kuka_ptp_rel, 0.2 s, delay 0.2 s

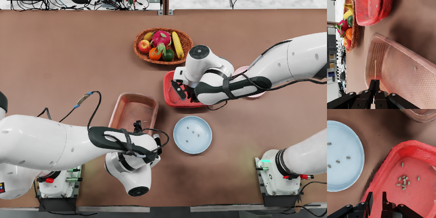R joints 8 16 43 -129 -12 136 -61, 316 -117 109, -8 -2 -100, 85 52 -8, 21. L joints -78 6 -15 -146 67 115 -61, 179 139 137, 82 9 -57, -57 -6 -82, 4. Camera -89 23 1049, 35 0 -94, -1 -100 0

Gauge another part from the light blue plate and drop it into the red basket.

R: PTP_REL {A1 -0.06, A2 -4.73, A3 2.72, A4 -4.56, A5 4.25, A6 2.27, A7 -7.71}
L: GRIP(0.0)
